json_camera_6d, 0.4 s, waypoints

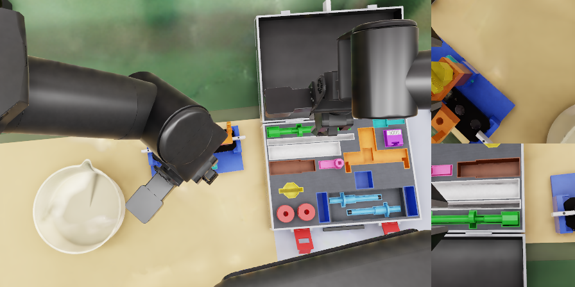R 207 -42 802, 0 21 98, -6 -98 21, 20. L -41 40 778, 1 16 99, -76 -64 11, 58. Camera 904, 0 -15 -99
{"right": {"position": [0.207, -0.042, 0.802], "rotation": [-0.998, 0.060, -0.012, -0.061, -0.975, 0.213], "gripper": 0.020}, "left": {"position": [-0.041, 0.040, 0.778], "rotation": [-0.652, 0.750, -0.112, -0.758, -0.642, 0.115], "gripper": 0.058}}

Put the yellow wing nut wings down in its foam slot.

{"right": {"position": [0.207, -0.042, 0.802], "rotation": [-0.998, 0.060, -0.012, -0.061, -0.975, 0.213], "gripper": 0.020}, "left": {"position": [-0.041, 0.036, 0.777], "rotation": [-0.999, 0.034, 0.002, -0.033, -0.987, 0.157], "gripper": 0.058}}
